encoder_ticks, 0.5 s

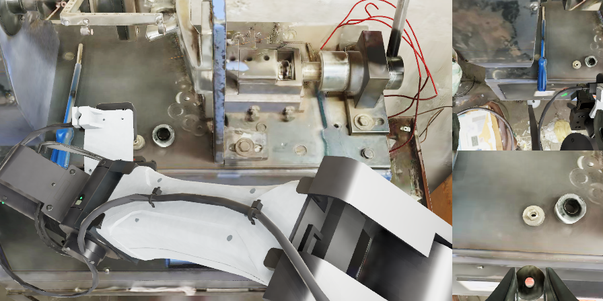R joints 65 118 80 -31 36 53, 283 134 380, 65 1 -76, 6 -100 4, 21. L joints 12 77 97 -83 5 11, 276 277 629, 46 1 -89, 1 -100 0, 98. Camera 3 17 1019, 43 -2 -90, 0 -100 2
2783,3393,2956,1701,2458,2652,21,2189,2927,3149,1103,2107,2169,98

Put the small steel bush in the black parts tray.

2675,3043,2545,1771,2318,2552,0,2189,2927,3149,1103,2107,2169,98
